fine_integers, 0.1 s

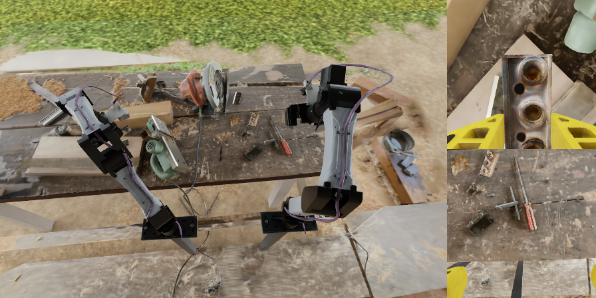R 269 -270 303, 44 2 -90, 2 -100 -1, 94. L 364 441 138, 16 -26 -95, -76 -65 5, 32. Camera -198 22 935, 50 -2 -87, -5 -100 -1
26861,-26989,30317,-30428,-283,-7047,9437,36429,44072,13827,26807,-12280,3766,3167

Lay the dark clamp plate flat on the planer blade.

26865,-26985,30325,-30426,-284,-7053,9440,37012,46179,12269,25698,-14266,4175,0
